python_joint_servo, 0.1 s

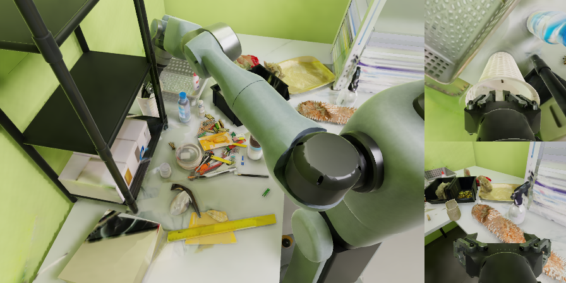R joints -117 71 69 135 26 -29 -31, 300 -321 128, 78 24 -57, 27 -96 -4, 103. L joints 147 76 -44 -25 -48 12 68, 664 474 96, -2 47 -88, -99 -12 -4, 17. Camera -179 441 875, 58 -17 -80, -28 -96 0
right.servo_j([-2.046, 1.241, 1.202, 2.356, 0.462, -0.497, -0.537])
right.gripper.move(0.103)
left.servo_j([2.559, 1.320, -0.771, -0.435, -0.841, 0.202, 1.188])
left.gripper.move(0.017)

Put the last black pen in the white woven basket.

left.gripper.move(0.019)
